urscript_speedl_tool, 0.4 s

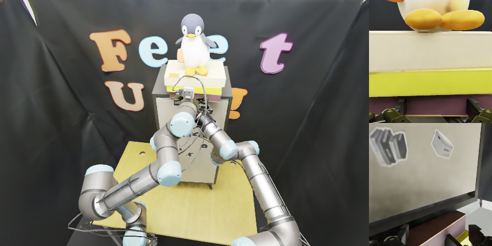R 16 564 753, -54 -21 82, -84 0 -55, 88. L 37 534 757, 16 28 95, 99 0 -17, 88. Camera 1500, 0 68 73, 100 1 0

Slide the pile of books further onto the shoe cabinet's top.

speedl(in_tool([0.000, 0.000, 0.000, 0.00, 0.00, 0.00]), a=5) # right
rq_move(0) # right
speedl(in_tool([0.013, -0.007, 0.043, 0.00, -0.04, 0.01]), a=5) # left
rq_move(0) # left
